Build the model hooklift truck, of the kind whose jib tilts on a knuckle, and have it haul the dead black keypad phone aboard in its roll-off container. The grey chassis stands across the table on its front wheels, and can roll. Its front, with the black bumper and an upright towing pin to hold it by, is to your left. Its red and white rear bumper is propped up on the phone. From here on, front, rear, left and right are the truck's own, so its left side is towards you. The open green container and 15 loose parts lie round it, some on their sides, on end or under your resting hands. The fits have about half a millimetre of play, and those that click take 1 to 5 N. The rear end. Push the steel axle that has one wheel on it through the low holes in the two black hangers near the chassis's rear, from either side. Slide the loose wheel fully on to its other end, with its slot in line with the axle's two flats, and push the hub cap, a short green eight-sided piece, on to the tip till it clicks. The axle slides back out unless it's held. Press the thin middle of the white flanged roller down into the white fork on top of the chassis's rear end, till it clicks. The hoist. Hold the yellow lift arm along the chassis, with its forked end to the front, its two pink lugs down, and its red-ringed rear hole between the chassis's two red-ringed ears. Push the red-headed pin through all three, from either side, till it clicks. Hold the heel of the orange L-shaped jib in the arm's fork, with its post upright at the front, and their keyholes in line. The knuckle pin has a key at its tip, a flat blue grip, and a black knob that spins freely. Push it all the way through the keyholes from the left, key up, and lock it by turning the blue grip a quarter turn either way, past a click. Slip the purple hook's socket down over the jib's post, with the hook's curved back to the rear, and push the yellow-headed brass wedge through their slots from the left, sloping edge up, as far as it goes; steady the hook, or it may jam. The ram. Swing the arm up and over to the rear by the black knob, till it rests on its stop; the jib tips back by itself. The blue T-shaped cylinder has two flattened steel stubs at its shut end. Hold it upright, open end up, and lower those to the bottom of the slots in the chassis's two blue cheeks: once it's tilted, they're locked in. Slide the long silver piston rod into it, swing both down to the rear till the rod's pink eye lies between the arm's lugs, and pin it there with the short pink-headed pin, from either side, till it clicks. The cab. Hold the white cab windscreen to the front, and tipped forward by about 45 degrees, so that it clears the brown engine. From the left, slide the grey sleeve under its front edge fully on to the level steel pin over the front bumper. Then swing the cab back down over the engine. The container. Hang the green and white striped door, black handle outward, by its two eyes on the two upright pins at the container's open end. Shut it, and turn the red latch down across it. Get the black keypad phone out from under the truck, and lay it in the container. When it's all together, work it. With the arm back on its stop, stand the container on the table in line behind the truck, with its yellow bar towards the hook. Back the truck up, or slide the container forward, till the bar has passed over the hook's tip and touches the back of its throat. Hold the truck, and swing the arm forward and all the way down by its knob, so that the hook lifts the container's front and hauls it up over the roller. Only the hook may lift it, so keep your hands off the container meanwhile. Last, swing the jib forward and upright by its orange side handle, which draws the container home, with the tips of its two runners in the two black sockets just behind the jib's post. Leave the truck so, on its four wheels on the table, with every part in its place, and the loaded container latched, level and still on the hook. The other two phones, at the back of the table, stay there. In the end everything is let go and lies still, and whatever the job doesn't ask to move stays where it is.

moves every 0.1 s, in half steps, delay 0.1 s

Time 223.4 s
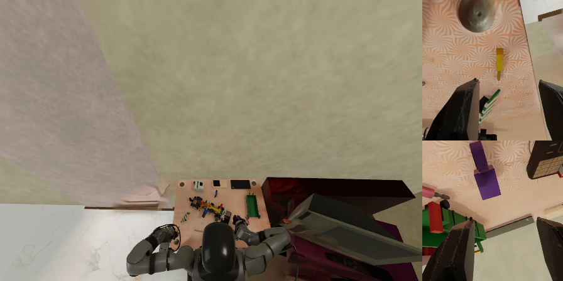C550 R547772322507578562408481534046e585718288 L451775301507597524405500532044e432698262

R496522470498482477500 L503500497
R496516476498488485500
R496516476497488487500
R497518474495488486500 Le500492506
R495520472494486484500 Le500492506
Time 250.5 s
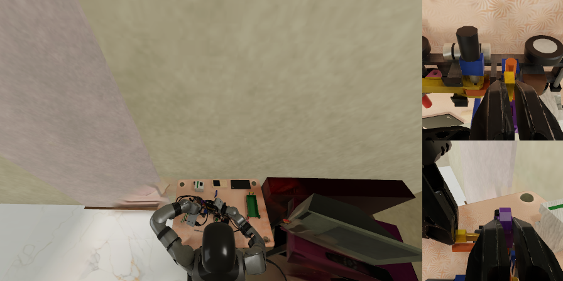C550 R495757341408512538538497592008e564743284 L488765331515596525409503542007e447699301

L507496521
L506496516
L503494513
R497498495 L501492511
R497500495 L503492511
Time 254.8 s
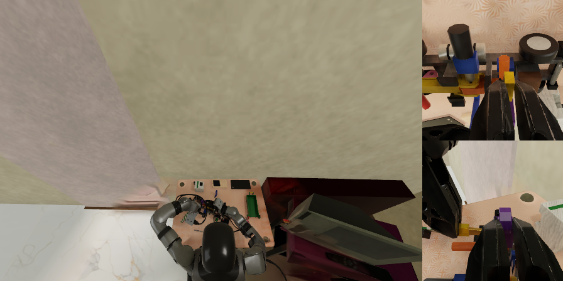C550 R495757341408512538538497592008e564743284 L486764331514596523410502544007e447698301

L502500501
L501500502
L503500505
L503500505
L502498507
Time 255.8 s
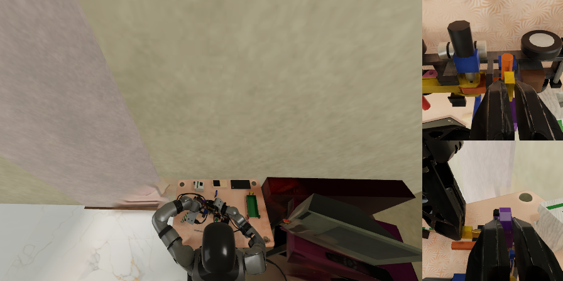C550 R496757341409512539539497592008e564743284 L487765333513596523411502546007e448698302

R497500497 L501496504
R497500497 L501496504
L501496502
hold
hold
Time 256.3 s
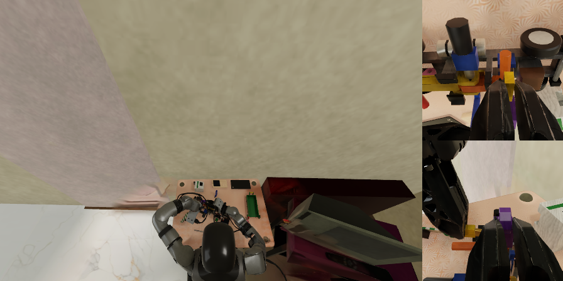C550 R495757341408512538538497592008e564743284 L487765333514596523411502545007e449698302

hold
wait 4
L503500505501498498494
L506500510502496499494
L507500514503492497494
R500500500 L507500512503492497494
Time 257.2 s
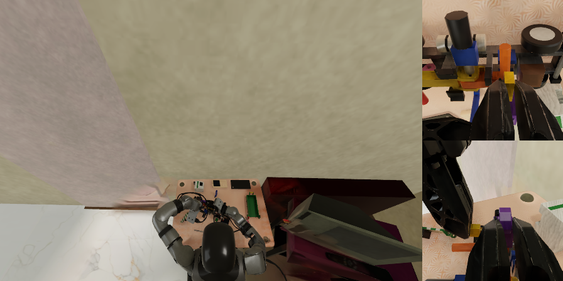C550 R495757341409512539539497592008e564743284 L488764335514596524410503543007e449698303

R499498498 L507500512503494497494
L507498512
R499498498 L507498514
R499500498 L507498514
R499500496 L505496512
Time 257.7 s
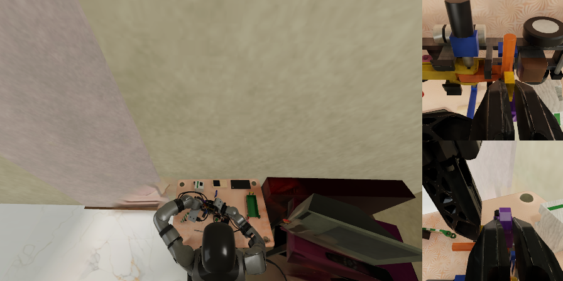C550 R495757341409512539539497592008e564743284 L489764337514596525409503541007e450698304

R497500495500498500492 L504494509498498499494
R497500495 L504494509
R497502495 L505494512498498501494
R497502495 L503494511502500499494
R495500495 L503494511505498497494
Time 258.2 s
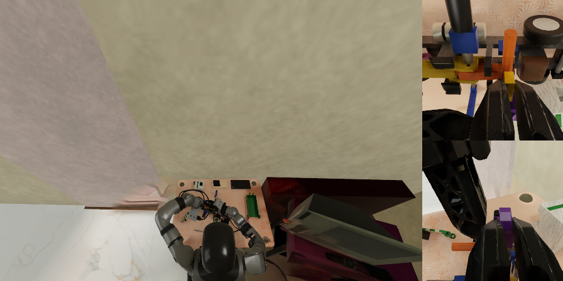C550 R495757341409512539539497592008e564743284 L489764337513597522409503541007e451698304

R496502493 L502494509509498496494
R497502495 L504496509509500496494
R499502496 L502498507507500498494
R500502500 L502498507504500499494
R502500501 L503498505502500501494
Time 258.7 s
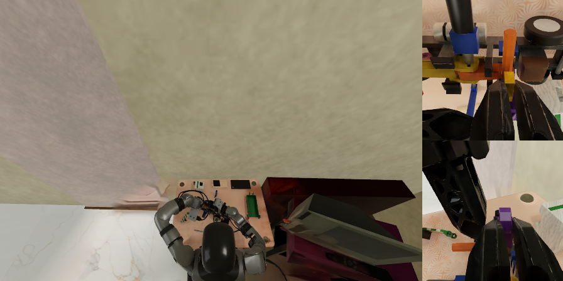C550 R495757341408512538538497592008e564743284 L489764337514596524409504541007e451698304

R503500503 L501500502499500502494
R503500503 L501498504
L503498505
R501498504 L502498507
R501498504 L502498507
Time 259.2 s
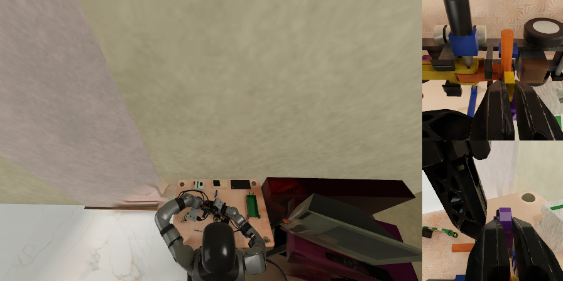C550 R495757340408512538538497593008e564743284 L489764336513596523409503541007e451698304

R501498504 L502498507
R501500502 L501498504
L501498504
hold
hold
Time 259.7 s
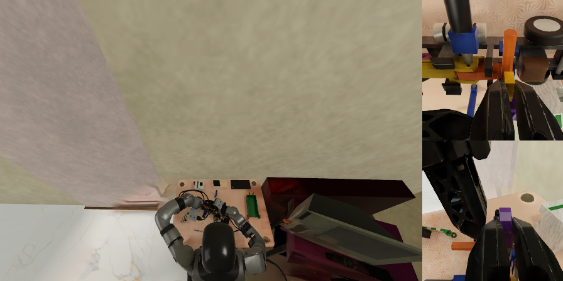C550 R495757341408512538538496593008e564743284 L489764337513596523409503541007e451698305

hold
R500500500500500500514
R500500500500500500511
R502500501500502500508
L499502498
L499502496
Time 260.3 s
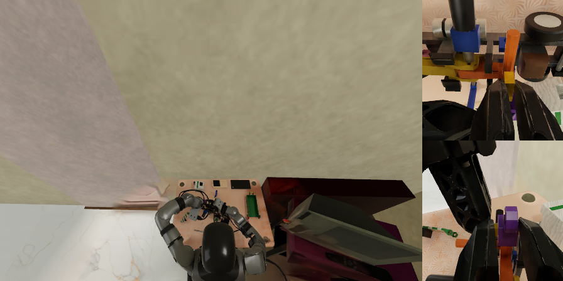C550 R495757341408512538538497593018e564743284 L490764338514596524408503540007e451698305

L499502498
L499502498
L499502498
R509498496 L499502498500500500514
R517496492 L499502498500500500509
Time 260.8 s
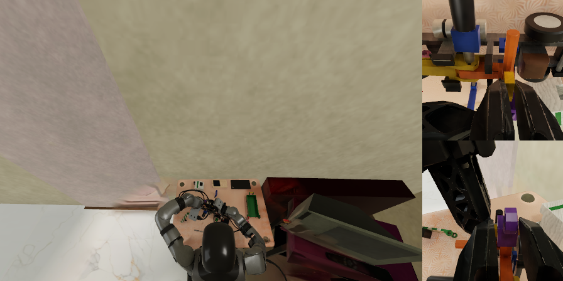C550 R496757340408512538538497592018e565743283 L489764338514596524408503540012e451698305

R533492486500498500540 L501502498500500500505
R539490486500498500540
R532490490499500502530
R516490496499500502511 L499492496
R506492502 L496482493
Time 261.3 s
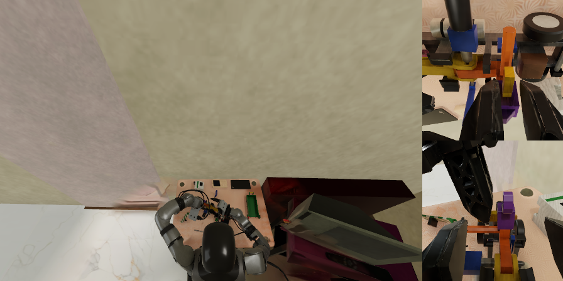C550 R501756337408513537537496593061e569742281 L489764338514596524408503540015e451698304

R505496503 L496476491498500499525
R505498503 L499478489496500499525
R505496503 L501482490496500499513
R505496503 L501484490
R503498503 L500482492
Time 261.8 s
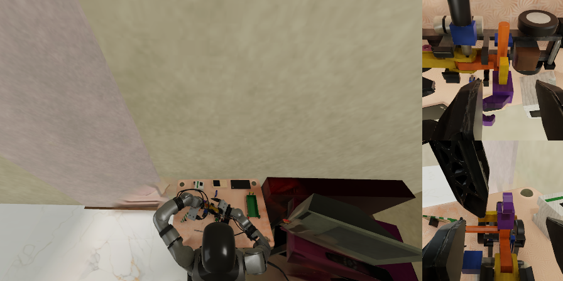C550 R502756338408513537537496593061e569742281 L488760337513596524408502540039e450696303

L500482492
L502486492
L502492494
L503496497
hold
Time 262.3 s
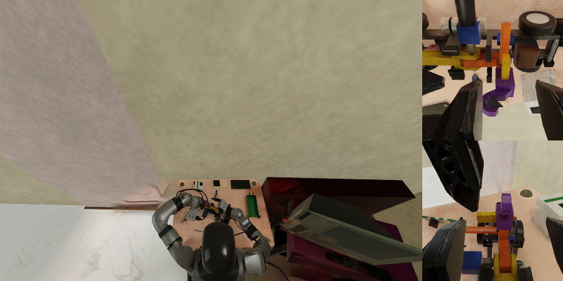C550 R502756338408513537537497593061e569742281 L488757335513596524409502541039e449694302

L502498499
hold
hold
hold
hold
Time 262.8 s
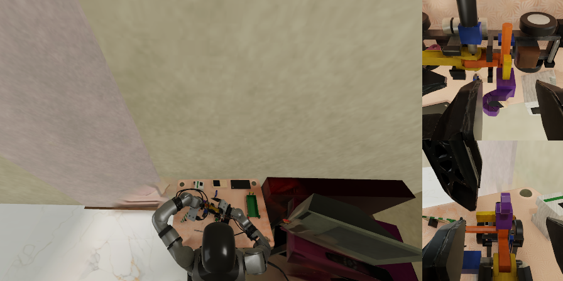C550 R502756338408513537537497593061e571741280 L488757335514596523409503541039e448694301

hold
R513500481504488493506 L488498507504512493500
R525498461508476486506 L478494513506524487500
R528498452512466480500 L465500522511532489500
R520500449510464480500 L465506522511534490500
R521504454508464477500 L465510522513532491500
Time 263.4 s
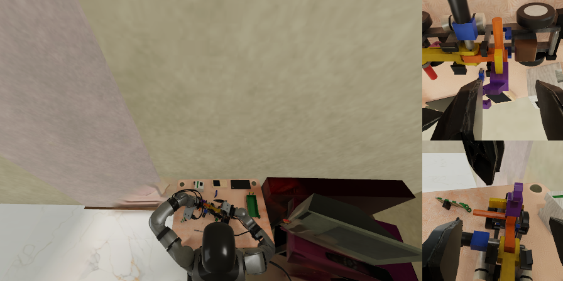C550 R507756330405522520518488598066e576737281 L484757338528593523418511556039e445696298

R520504458511466476500 L465510522513530491500
R521506460511466476500 L465514524517532490500
R521510460511466474500 L462518527518534488500
R523510461512466472500 L460522526520536487500
R523512463512468472500 L456528525522536487500
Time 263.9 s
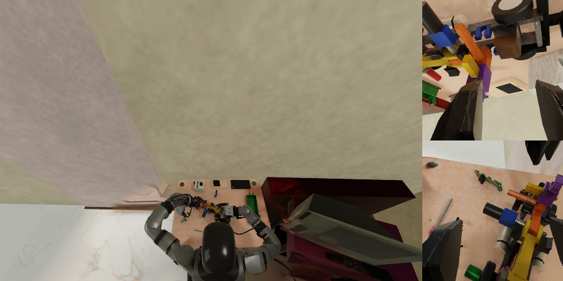C550 R512757322408540498489479597066e580731283 L477761343545586524435513574039e441700295

R522512465512470470500 L461526523522532489500
R521512466512470470500 L463526521519530491500
R523514467515470469500 L466526520519526491500
R525516469515472469500 L466528518519526491500
R524516471515472469500 L466528518519524493500
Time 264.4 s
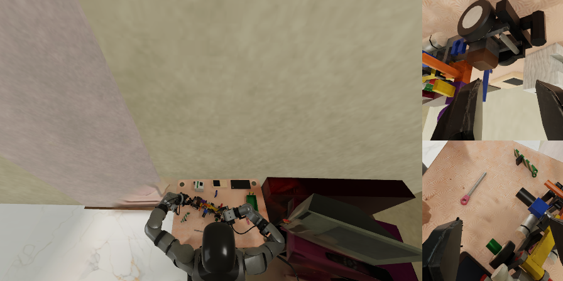C550 R516758315420557484464475590066e583726285 L471766347558578525450510586039e441706295

R523516475515474469500 L464528517521522493500e519538522
R523516477517474467500 L465526515518520495500e525544523
R523518477517476467500 L465526513516516494500
R522518479520476466500 L469520506511508499500
R522518481520478466500 L476504506508502502500
